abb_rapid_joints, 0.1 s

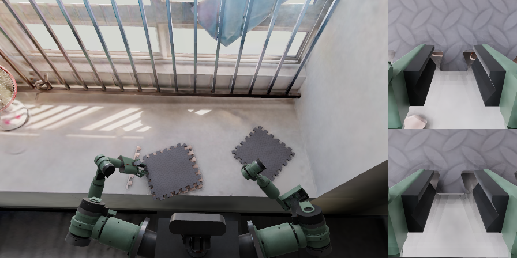R joints 127 -81 -112 -113 1 132 75, 404 -334 21, 37 -34 -87, -68 -74 0, 33. L joints 70 83 -90 -120 -43 109 26, 391 330 45, 20 -45 -87, -91 -41 0, 33. Camera -107 -1 1380, 51 3 -86, 4 -100 -1
T_ROB_R: MoveAbsJ [127.5,-81.0,-112.3,-112.9,1.3,131.8,75.3], vmax, fine, tool0;
T_ROB_R: g_MoveTo 32.9;
T_ROB_L: MoveAbsJ [70.5,82.6,-90.2,-120.2,-42.8,109.0,26.1], vmax, fine, tool0;
T_ROB_L: g_MoveTo 32.7;

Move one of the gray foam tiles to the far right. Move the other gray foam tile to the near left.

T_ROB_R: MoveAbsJ [127.8,-80.7,-112.2,-113.1,1.5,132.0,75.0], vmax, fine, tool0;
T_ROB_R: g_MoveTo 34.2;
T_ROB_L: g_MoveTo 34.3;
